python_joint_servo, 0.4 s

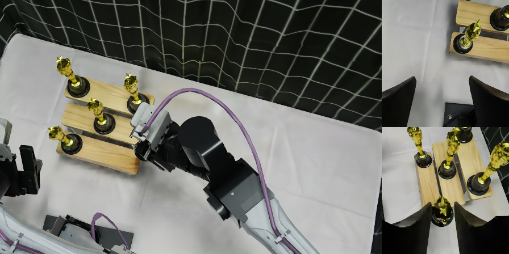R joints 51 77 62 -11 -21 -11, 216 122 241, 25 88 -40, 96 -27 1, 30. L joints 77 52 59 -78 45 62, 129 353 208, 74 7 -67, 11 -99 2, 70. Camera 55 -5 1057, 24 5 -97, 21 -98 0
right.servo_j([0.883, 1.346, 1.088, -0.193, -0.371, -0.185])
right.gripper.move(0.030)
left.servo_j([1.341, 0.902, 1.025, -1.360, 0.785, 1.089])
left.gripper.move(0.070)

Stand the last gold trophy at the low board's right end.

right.servo_j([1.119, 1.435, 1.025, -0.034, -0.070, -0.038])
right.gripper.move(0.000)
